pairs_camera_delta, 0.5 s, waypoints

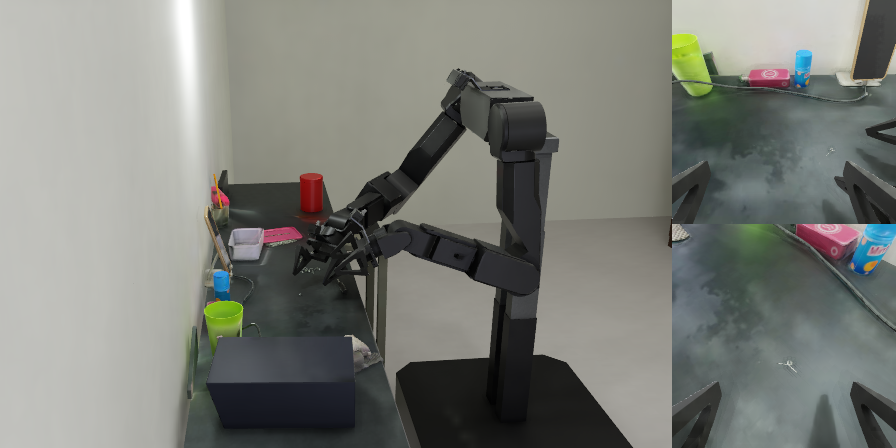R -66 136 1830, -48 79 -38, -80 -21 57, 99. L 3 94 1700, -92 40 4, -10 -32 94, 99. Camera 799, 0 -94 -34

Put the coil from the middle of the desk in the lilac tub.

R: position x=-13 y=+12 z=-9 rotation rx=+0.2 ry=+0.1 rz=-0.1 grip=-43 | L: position x=+1 y=+2 z=-1
